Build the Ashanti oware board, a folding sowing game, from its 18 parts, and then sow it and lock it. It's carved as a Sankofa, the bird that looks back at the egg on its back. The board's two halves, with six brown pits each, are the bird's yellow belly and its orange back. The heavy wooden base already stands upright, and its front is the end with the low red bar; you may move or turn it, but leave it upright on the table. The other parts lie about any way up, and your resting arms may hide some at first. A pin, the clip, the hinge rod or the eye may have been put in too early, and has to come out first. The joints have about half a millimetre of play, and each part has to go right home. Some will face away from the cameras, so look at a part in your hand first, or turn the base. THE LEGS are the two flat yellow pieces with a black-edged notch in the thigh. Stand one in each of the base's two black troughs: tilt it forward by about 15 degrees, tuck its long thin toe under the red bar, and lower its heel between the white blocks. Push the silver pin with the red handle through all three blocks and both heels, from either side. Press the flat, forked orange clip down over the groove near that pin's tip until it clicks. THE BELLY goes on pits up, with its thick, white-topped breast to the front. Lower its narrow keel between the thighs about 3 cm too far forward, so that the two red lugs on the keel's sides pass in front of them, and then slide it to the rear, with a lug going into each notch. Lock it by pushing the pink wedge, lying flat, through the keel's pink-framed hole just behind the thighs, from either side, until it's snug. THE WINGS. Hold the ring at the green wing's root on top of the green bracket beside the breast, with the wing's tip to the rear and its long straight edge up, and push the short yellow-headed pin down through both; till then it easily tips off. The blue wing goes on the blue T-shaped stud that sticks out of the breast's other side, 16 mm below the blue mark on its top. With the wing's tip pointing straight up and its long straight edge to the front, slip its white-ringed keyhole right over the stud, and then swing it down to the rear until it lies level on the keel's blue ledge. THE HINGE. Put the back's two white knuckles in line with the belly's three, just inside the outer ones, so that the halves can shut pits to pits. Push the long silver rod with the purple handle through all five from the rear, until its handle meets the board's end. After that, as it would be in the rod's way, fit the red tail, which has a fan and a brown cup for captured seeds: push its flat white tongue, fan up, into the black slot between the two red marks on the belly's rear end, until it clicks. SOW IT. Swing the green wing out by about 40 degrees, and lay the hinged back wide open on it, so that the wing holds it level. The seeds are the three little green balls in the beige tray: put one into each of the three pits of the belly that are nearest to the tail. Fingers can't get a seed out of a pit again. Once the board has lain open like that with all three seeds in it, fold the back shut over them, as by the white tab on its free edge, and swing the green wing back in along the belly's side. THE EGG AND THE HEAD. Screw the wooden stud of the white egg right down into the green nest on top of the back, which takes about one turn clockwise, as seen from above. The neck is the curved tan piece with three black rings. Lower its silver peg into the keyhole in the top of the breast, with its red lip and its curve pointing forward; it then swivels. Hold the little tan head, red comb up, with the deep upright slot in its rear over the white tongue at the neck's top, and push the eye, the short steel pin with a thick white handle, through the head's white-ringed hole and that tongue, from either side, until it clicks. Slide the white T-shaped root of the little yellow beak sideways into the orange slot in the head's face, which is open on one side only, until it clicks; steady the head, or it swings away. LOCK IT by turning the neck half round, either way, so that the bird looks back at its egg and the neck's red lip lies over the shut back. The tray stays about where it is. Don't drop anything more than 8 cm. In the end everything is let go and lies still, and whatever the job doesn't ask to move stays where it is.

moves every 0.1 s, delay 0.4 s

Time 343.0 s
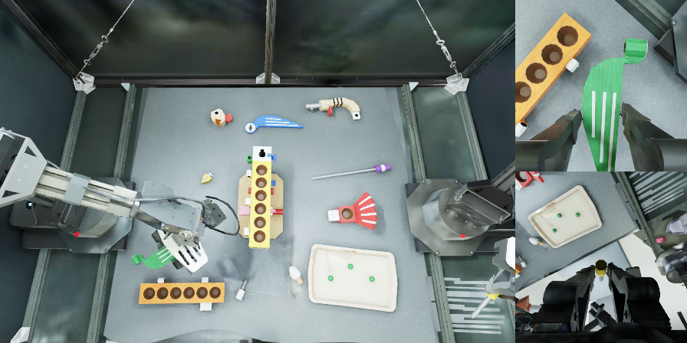C571 R595634244483596476583501445012 L446689263461590480433487573037

R484483492496516494490 L495495502495479511490
R482484491496518493490 L496496502495479511490
R479486490496521493490 L497496502495479512490
R476486490495521493490 L498496501495479512490
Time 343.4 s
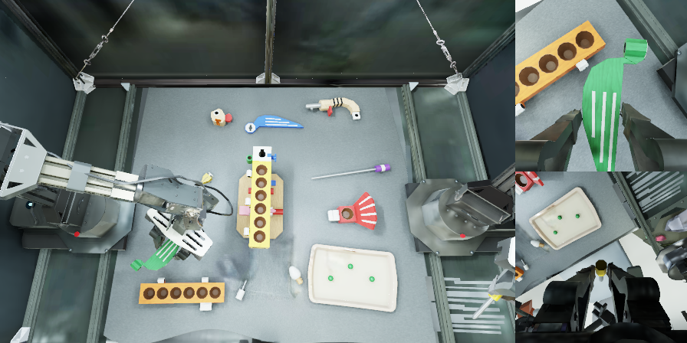C571 R593630243484596477579498438012 L446686264460585466418483554037

R475488491495521493490 L498496501494479512490
R473489492494522492490 L499496502494479512490
R472490494494522492490 L500496502493478513490
R471491495494521493490 L501496502493479513490
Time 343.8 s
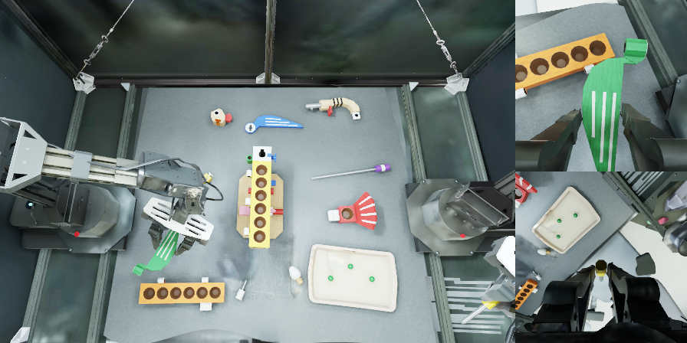C571 R587627240488597477562489422012 L446684264461578452409475533037

R470492497495521493490 L502497502493479513490
R470492498495521493490 L502497502492479514490
R468493499494521493490 L504497503492479514490
R467494501494522494490 L505497503491479514490
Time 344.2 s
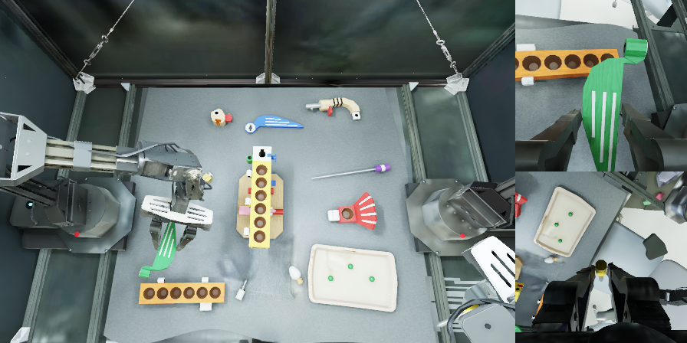C571 R577625238492596475537479410012 L448681265467571438407466511037

R466495503494522494490 L505497504491480513490
R466495504494521494490 L506497505491480513490
R466495506493521494490 L507497506490479514490
R465496508493521494490 L507497506489479514490
